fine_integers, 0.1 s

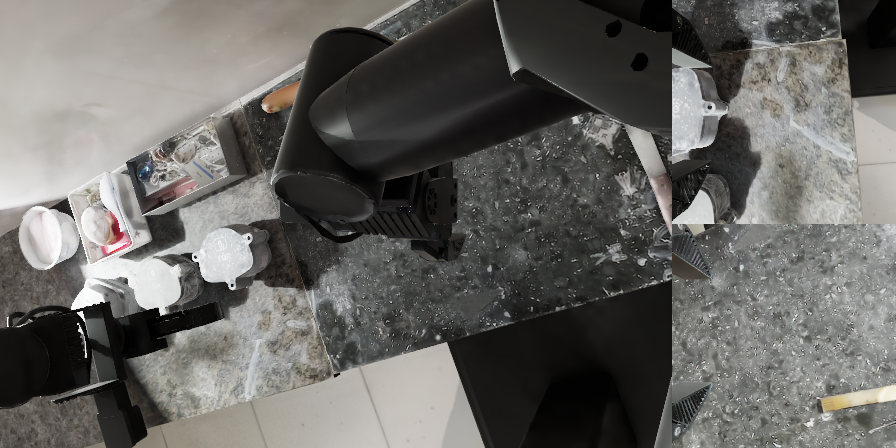R 296 -97 141, 0 0 -100, 94 -35 0, 89. L 261 332 143, 0 0 -100, 7 100 0, 81. Camera 246 -295 851, 9 45 -89, -31 -83 -46
29594,-9679,14051,25800,17909,-82,8889,26121,33231,14274,1167,31377,4,8135

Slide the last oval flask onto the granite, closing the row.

29594,-9659,14046,25791,17904,-53,8890,26533,33222,15208,1167,31283,22,10298
